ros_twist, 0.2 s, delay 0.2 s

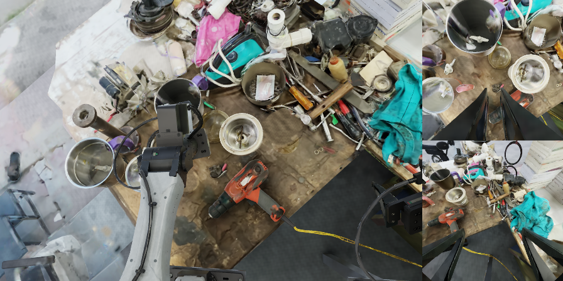R 252 -181 307, 72 29 -63, 37 -93 -1, 97. L 359 252 207, 41 5 -91, 20 -98 3, 22. Camera 167 72 915, 26 18 -95, 3 -98 -17

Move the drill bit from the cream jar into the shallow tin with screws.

right_twist: {linear: {x: 0.000, y: 0.000, z: 0.000}, angular: {x: 0.00, y: 0.00, z: 0.00}}
right_gripper: {position: 0.098}
left_twist: {linear: {x: 0.024, y: -0.080, z: -0.035}, angular: {x: -0.01, y: 0.07, z: -0.21}}
left_gripper: {position: 0.021}
